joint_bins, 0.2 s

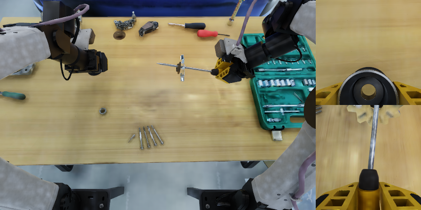R joints -12 118 92 -75 -40 -107, 369 -196 98, -1 66 -75, 100 3 1, 22. L joints -1 104 70 -33 6 -3, 414 208 64, 39 -11 -91, -1 -99 11, 54. Camera 64 -3 550, 40 -1 -92, 0 -100 1

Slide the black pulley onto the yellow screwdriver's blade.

128 128 128 128 128 128 0 131 128 131 120 154 118 109
